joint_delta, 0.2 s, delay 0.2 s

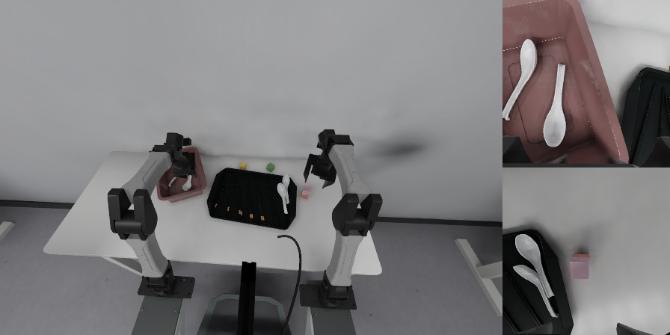R joints 3 121 121 -81 2 21, 400 -271 166, 17 -2 -98, -31 -95 -4, 74. L joints 1 107 93 -48 5 -7, 424 288 134, 46 -7 -89, 10 -99 13, 43. Camera -100 -10 883, 62 2 -78, 6 -100 2

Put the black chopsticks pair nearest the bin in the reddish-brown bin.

R500500500500500500499 L396565609370451461515
